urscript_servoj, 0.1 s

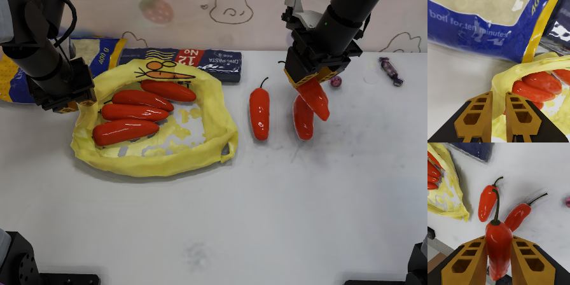R joints 15 112 93 -71 -16 -8, 348 -139 112, -7 27 -96, 39 -88 -27, 26. L joints -1 95 59 -41 3 -23, 331 265 61, 23 -5 -97, 35 -93 13, 14. Camera -81 5 570, 54 2 -84, 2 -100 -1
servoj([0.2644, 1.9594, 1.6266, -1.2307, -0.2830, -0.1457]) # right
rq_move(183) # right
servoj([-0.0235, 1.6559, 1.0324, -0.7138, 0.0436, -0.3971]) # left
rq_move(216) # left

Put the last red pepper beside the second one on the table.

servoj([0.0486, 1.8648, 1.5148, -1.0628, -0.2547, 0.0100]) # right
rq_move(189) # right
rq_move(230) # left
